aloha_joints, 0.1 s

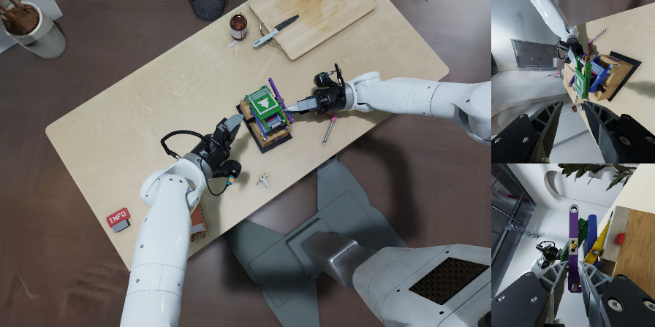R joints -32 -56 -18 -51 131 20 69, 476 -37 130, 27 95 14, 27 6 -96, 14. L joints -15 -33 45 -91 14 -32 15, 499 108 216, 35 -84 -41, -17 38 -91, 33. Camera 304 207 903, 14 -9 -99, -52 -85 0
[-0.261, -0.582, 0.785, -1.583, 0.249, -0.551, 0.267, 0.41, -0.560, -0.979, -0.311, -0.896, 2.279, 0.356, 1.206, 0.18]

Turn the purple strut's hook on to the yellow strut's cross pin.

[-0.261, -0.582, 0.785, -1.583, 0.249, -0.551, 0.267, 0.43, -0.575, -1.012, -0.308, -0.837, 2.250, 0.311, 1.260, 0.00]
